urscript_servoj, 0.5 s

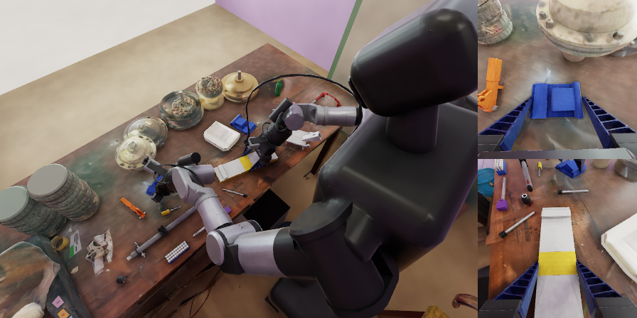R joints -29 -32 36 -87 -64 49 -133, 397 -30 15, 26 66 -70, 93 -36 0, 70. L joints -38 20 -17 -62 -4 52 42, 579 279 21, 66 22 -71, 32 -95 0, 103. Camera 49 386 910, 37 -39 -85, -72 -69 0
servoj([-0.5116, -0.5671, 0.6356, -1.5138, -1.1189, 0.8591, -2.3286]) # right
rq_move(83) # right
servoj([-0.6669, 0.3531, -0.2897, -1.0863, -0.0616, 0.9096, 0.7280]) # left
rq_move(0) # left

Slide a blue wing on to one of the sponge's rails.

rq_move(186) # right
servoj([-0.6807, 0.3468, -0.2897, -1.0509, -0.0702, 0.8931, 0.7148]) # left
rq_move(118) # left
